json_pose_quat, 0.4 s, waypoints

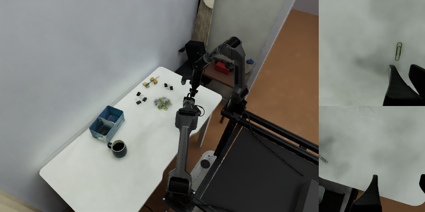R 282 -332 123, -1 4 -100, 34 -94 -4, 69. L 213 -125 34, -1 0 -100, -90 44 1, 25. Camera -98 575 1120, 38 -51 -77, -80 -60 0
{"right": {"position": [0.282, -0.332, 0.123], "rotation": [0.019, -0.985, -0.173, 0.000], "gripper": 0.069}, "left": {"position": [0.213, -0.125, 0.034], "rotation": [0.003, 0.528, -0.849, -0.003], "gripper": 0.025}}

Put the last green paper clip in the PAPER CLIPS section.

{"right": {"rotation": [0.020, -0.985, -0.173, 0.000], "gripper": 0.070}, "left": {"position": [0.206, -0.141, 0.011], "rotation": [0.004, 0.529, -0.849, -0.001], "gripper": 0.026}}
